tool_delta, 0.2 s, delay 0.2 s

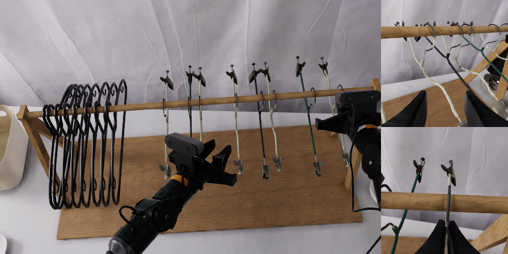R 303 740 543, -6 40 91, 100 0 7, 2. L 7 731 431, 57 26 78, 82 -24 -52, 36. Camera 1075, -6 83 56, 100 8 0

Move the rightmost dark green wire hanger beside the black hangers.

R499528499500500500498 L498554524500511504499
